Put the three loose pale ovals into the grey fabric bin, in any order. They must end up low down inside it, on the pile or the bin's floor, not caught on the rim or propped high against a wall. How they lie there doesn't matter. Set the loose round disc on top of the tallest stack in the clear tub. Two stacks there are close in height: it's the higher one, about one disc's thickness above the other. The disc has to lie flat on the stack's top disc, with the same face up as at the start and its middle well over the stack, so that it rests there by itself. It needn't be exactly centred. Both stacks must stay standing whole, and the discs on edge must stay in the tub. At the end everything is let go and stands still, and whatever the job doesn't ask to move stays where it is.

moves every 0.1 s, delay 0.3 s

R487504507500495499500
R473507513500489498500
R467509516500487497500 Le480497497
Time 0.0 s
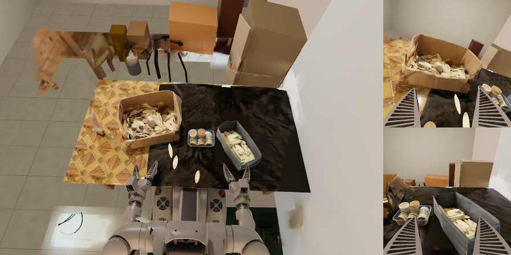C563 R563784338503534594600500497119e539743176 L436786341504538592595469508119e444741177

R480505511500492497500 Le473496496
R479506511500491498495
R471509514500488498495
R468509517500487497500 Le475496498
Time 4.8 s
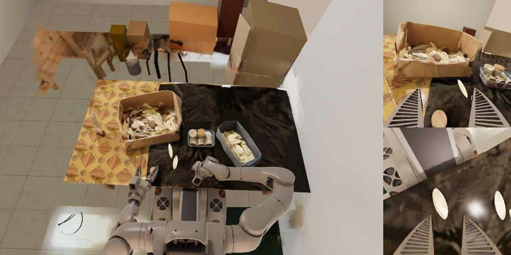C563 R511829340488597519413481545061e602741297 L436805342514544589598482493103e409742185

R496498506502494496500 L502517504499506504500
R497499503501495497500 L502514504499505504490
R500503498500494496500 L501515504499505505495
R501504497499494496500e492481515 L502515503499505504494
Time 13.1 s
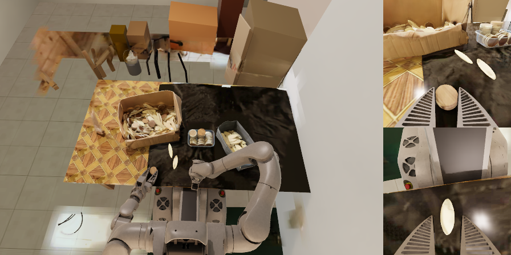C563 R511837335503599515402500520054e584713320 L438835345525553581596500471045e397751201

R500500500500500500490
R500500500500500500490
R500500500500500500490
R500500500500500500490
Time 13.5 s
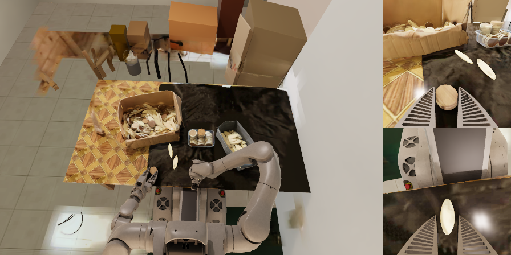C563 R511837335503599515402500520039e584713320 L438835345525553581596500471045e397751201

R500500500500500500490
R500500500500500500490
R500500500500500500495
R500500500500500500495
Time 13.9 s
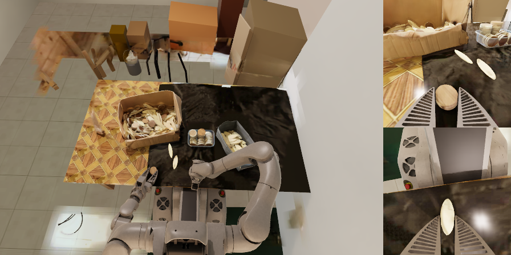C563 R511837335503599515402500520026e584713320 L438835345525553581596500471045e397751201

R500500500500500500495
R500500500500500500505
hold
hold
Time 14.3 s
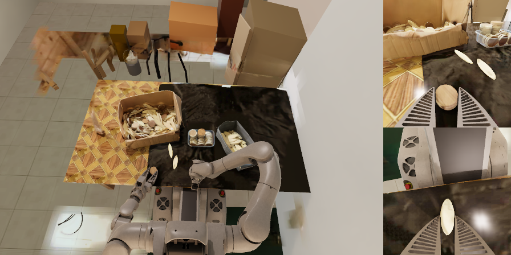C563 R511837335503599515402500520026e584712320 L438835345525553581596500471045e397751201

R503487502500499500500 L505486502
R505474503500497500500 L511472505
R510466506500494500500 L520474507
R513465509500493500500 L527481510499501500500
R515465510499493500500 L531482512
R510477506499495500500e510474493 L519487509500502500500
R513479508500495499500e511475492 L519487509
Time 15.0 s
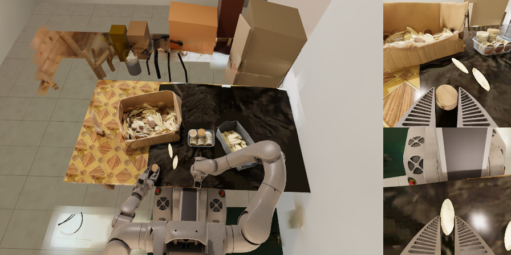C563 R513828337502599515401500515026e588706318 L443826347525553581596501471045e397751201

R518474511500493500500 L526485511
R522471513500493500500 L531481513500502499500
R514480512501496500500 L519487510
R516484513501495500500 L519488511
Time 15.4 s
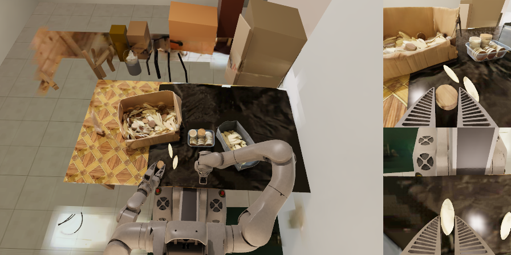C563 R519819339501599513400500507026e594696314 L452821351526553580595501469045e397756206

R524483515500492500500 L527487512
R527480518500491500500 L530482516501501500500
R517486512500494500500 L518487512
R518488512500495500500 L517489513500501500500
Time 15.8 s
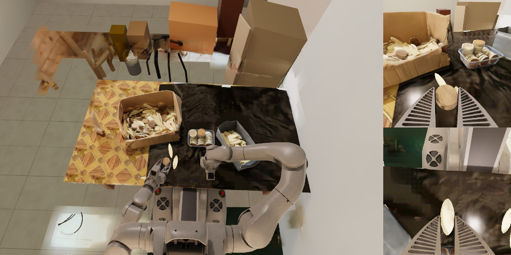C563 R527811343500599513400500499026e601691308 L462815355528553580594500467045e399762213

R526488515500493500500 L525490516
R530486518500492500500 L530485520501502500500
R519490512499495500500 L519489515
R520491512499495500500 L517493516
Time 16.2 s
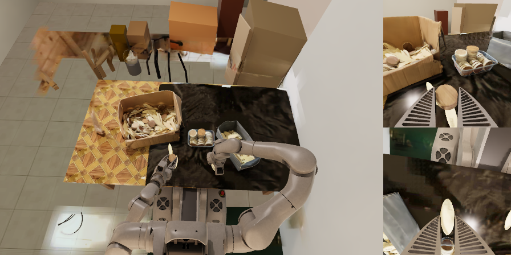C563 R536806348499599513401500490026e606688303 L472811360528554579594500466045e403770222

R527490515500493500500 L524495519
R532488517500493499500 L526492524500501500500
R521492510499496499500 L515493517
R521493510499495500500e504507496 L516496518
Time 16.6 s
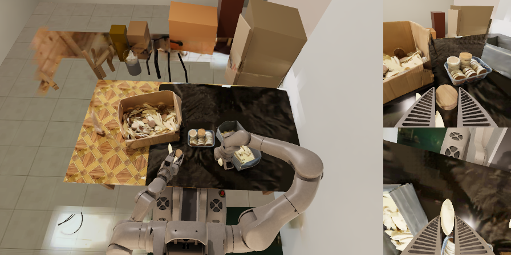C563 R545802354498599512402500481026e609687299 L482807366530553579593500464045e409777233

R527493515500493500500e505510496 L523499521500501501500
R532495514499493500500 L524498526
R520497508499495500500 L514497518
R521499507498496500500 L515498518500501500500
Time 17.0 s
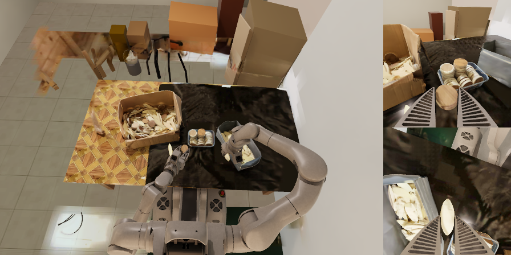C563 R555798360497599512404500473026e611688297 L491806373532553579593500463045e416781245

R527498513499494499500 L521501523
R530499513498494499500 L523501525
R520501506498496500500 L515499518500501501500e506498525
R518502503498496500500 L513498516e502497522
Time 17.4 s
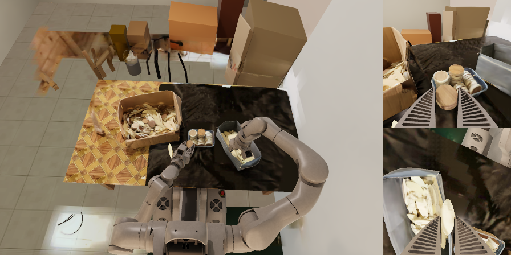C563 R565797366496599511406500465026e611691296 L499805381533553578592500462045e422783255

R518501506499496500500e499496501 L513499515
R516502504499497500500e498492501 L513499513
R511496510 L512499510
R509496509501498500500 L510499508500501499500
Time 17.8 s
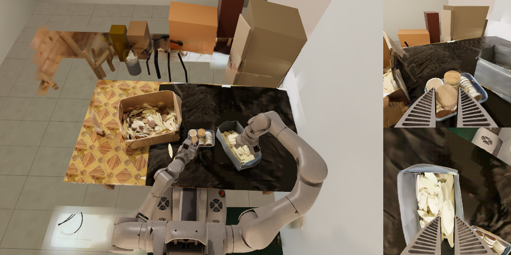C563 R574797369496599509409500459026e611693297 L506806389533553578592501461045e426783265

R508498505 L507499507
R506499503499498499500e496489502 L506499505
R506500501e495486502 L507499504
R504494509 L507499503e497497508
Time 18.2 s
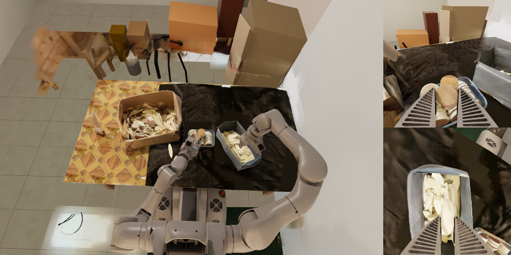C563 R579797372495599510410500456026e611691297 L510806392533553578592501460045e428782270

R504496508502498500500 L506499503e496497508
R506499505 L503500504
R504499502e497489500 L504500503
R503499502e496489501 L504500501
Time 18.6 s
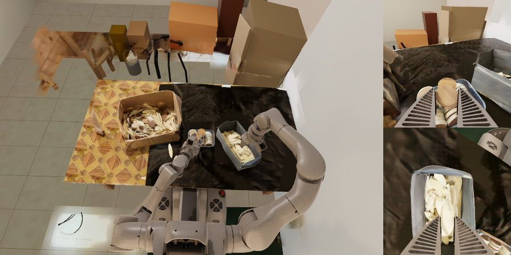C563 R581797372495600508411500454026e609688298 L512806394534553578592500460045e429781272

R498493507 L503500499
R499497503 L502500499
R499498501 L502500499
R499498501 L502500499
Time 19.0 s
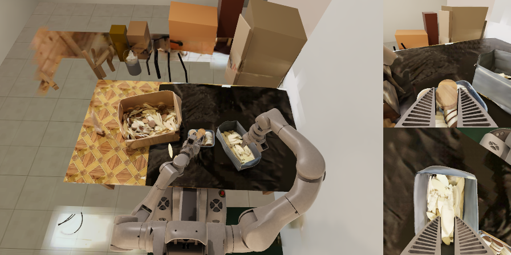C563 R583797373495600508411500454026e609686298 L513806395534553578592500460045e429781274

hold
hold
hold
hold
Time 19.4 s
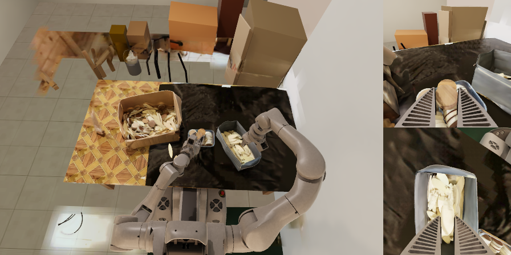C563 R582797373495599509411500454026e609686298 L513806395534553578592500460045e429781275

hold
L506502514501501500500
L511504527
L506501521
R501515500e497499504 L503499514
R501530501e497506506 L503503512
R500536502 L503504514
R501528498 L502502510
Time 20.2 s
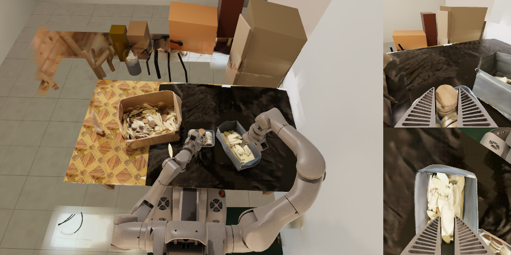C563 R582798373495599509411500454026e609686298 L517807402535553577591500459045e430779280

R502529497 L500503506
R503532499499500500500 L499504503
R503533498 L499505503
R503527497 L499504503
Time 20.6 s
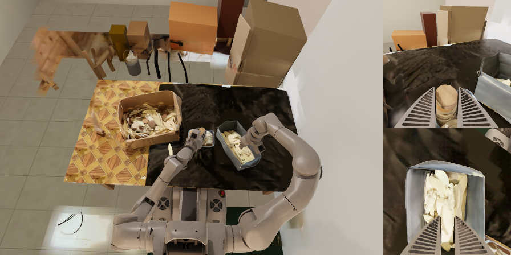C563 R582808374495599510412500453026e608689300 L518808405535553577591500459045e431778282

R503521497 L498503502
R504517498 L498502502
R504515498 L498503501e496498503
R504514499 L498502501
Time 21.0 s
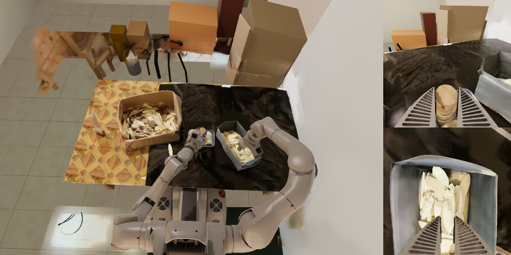C563 R581818374494599509412499453026e608694302 L519810406535553577591500459045e431778283

R504512499 L497501501
R504510499 L498501501
R504508499
R504508499 L499502500
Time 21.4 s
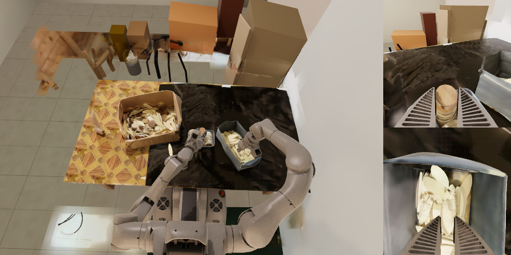C563 R581823374494599509412499453026e607696302 L519811406535552578591500459045e430777283

R504508499
R504508499
R504506500500500499514 L500502500500500501515
R504504500500500499513 L500501500500500501515
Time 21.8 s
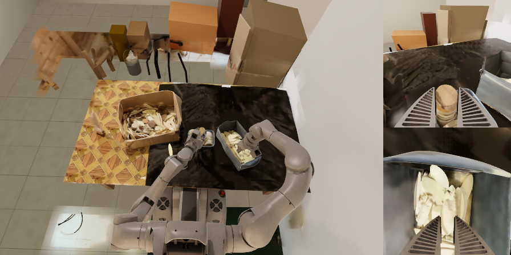C563 R581825374494599509412499453026e607697303 L518811407535552578591500459045e430777283

R503503500500500499508 L499500501500500500510
R503503499
R503503499
R502502499
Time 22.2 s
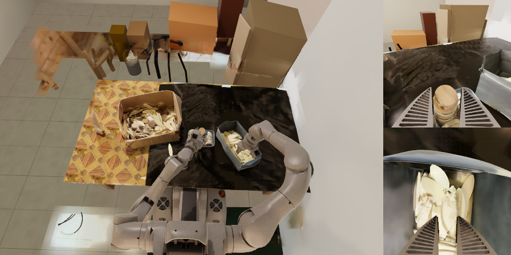C563 R582826374495599509412500453037e607698303 L519811406535553578591501459058e430777283

R502501499
R502501499
hold
hold
hold
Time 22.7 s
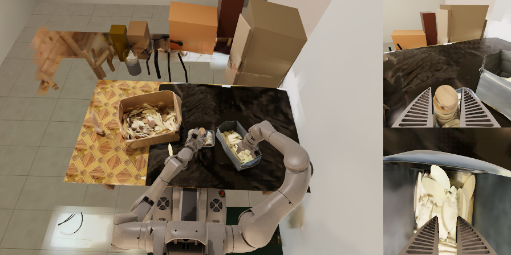C563 R582827374495600509412500453037e607698303 L518811406535553578591501459059e430777283

hold
R498476500 L492486485
R496452500 L485472469501500500500
R495448500 L484480463502501499500
R494455500 L483492465503502498500
R492459499 L482497467503503498500
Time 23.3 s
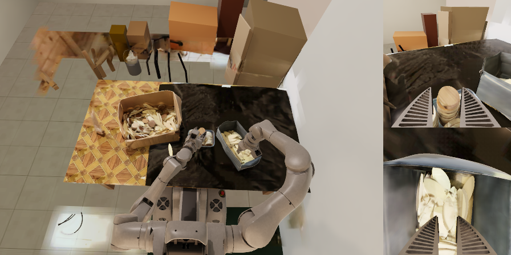C563 R583822374496600509412500453037e607696302 L516806404534552578591501459059e428778281

R493471500 L490499477
R482479498500501501509 L488500478502501499500
R470481495500503501509 L483496474503502498500
R468479495500504500505 L478497469503502498500
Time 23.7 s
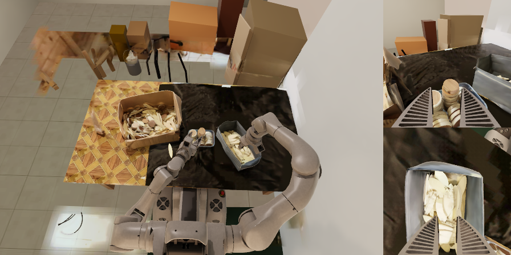C563 R581806374496600509412501453037e608687300 L508801392537547580590501457059e419780268

R481486497 L488500479
R480494498501501499511 L488502481
R469498494501503500511 L480497480501501499500
R462498496501504500506 L476497476
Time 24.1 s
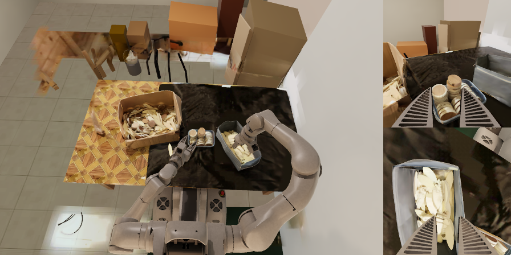C563 R571800372495599509409499458045e606684301 L500799384539543581590501456059e409778257

R475498498 L486501481500501499500
R476500497501502499505 L485502483
R468502495501504500505 L477499482
R464503495501504500500 L474499479499499500500
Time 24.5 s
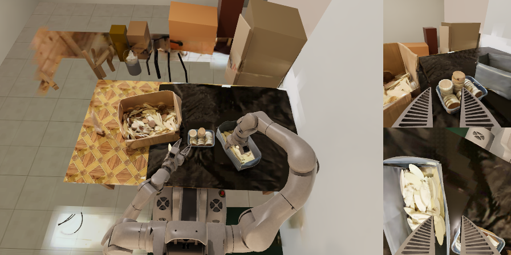C563 R560799371496599510407500463055e603681303 L491797378540541582590502456059e401774247

R476502496 L485502483
R476505495500502500500 L485502484
R468506494500504500500 L477499484
R462507494501504500500 L474500481498500499500
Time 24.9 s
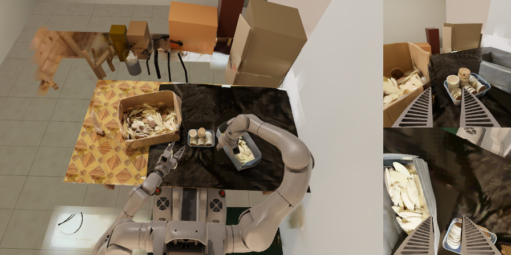C563 R548800370496599511405500468058e599679307 L481796373539541583590502457059e394768237

R474505495e491506508 L485502485
R474506494500502500500e491508509 L485502486
R468508492499505500500 L476499486499499499500
R463509492500504500500 L473500482
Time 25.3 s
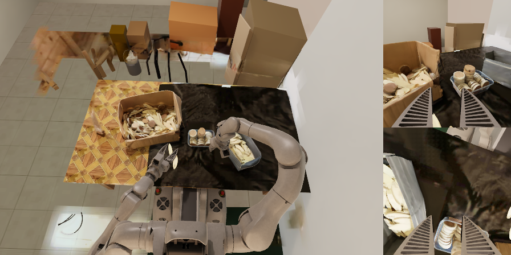C563 R537802369497599512404501473058e593679311 L470795368538541583591502458059e390762228

R474507494 L485502486
R474507493500502500500 L484502486
R467507493500504501500 L476499486499499500500
R462509492501505500500 L472501483
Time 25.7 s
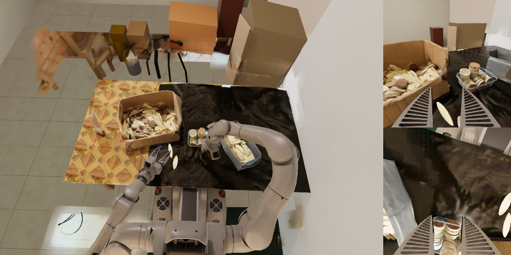C563 R526805367498599513402501479058e588681315 L460794364537542583591502459059e387755218

R475506493 L484502487
R475507493500502500500e487513508 L483502487
R468509492500504501500e483517510 L475500486499499499500
R464513491499505501500 L471501484
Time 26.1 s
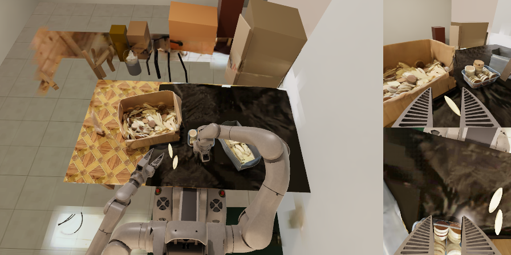C563 R514808366498599514401501485058e581683319 L450793360536542583591502459059e387748210

R475509494500503500500 L481502488
R476511494500503500500 L481502489498499499500
R469513493500505500500 L474499487
R465516492500505500500 L470499485499498499500
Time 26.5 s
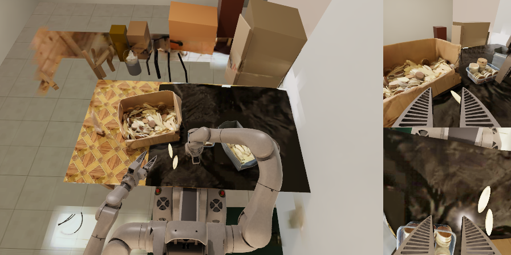C563 R503811364499599514400500491058e574688323 L440792356536542583592502460059e388742202

R476512493 L481501489
R478515493500502500500e484520504 L481501489
R474519494500504500500e480525504 L474499487
R472524492500504500500 L471500486499499499500
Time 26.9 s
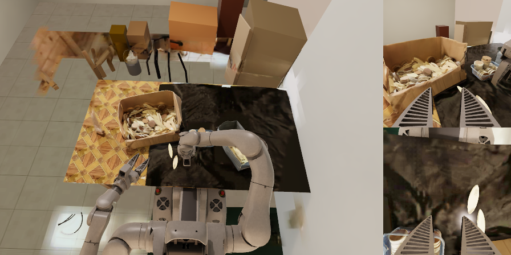C563 R492816363500599515400500497058e565694326 L429791352534543583592502461059e390737197

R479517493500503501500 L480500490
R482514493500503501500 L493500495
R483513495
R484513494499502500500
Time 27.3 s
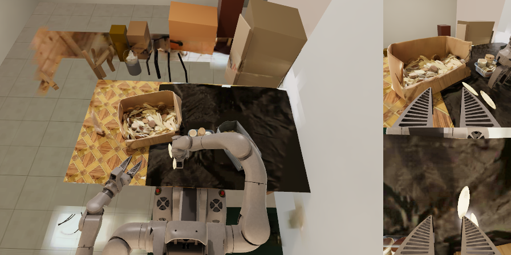C563 R484824362501599516400500502058e558702327 L419791348534544583592502462059e391733193

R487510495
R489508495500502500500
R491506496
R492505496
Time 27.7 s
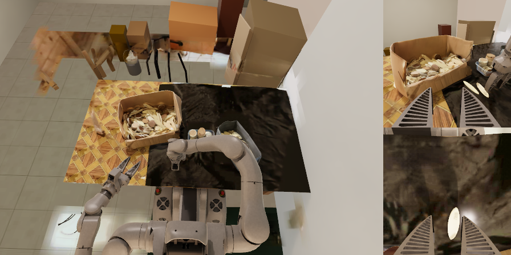C563 R478829361501599516400500505058e552707327 L417791347534544583593501462059e392733192

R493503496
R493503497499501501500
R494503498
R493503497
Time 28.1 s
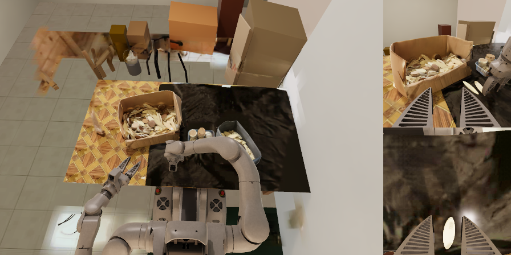C563 R476832361501599517400500507058e549710327 L418791347534544583593501462059e392733192

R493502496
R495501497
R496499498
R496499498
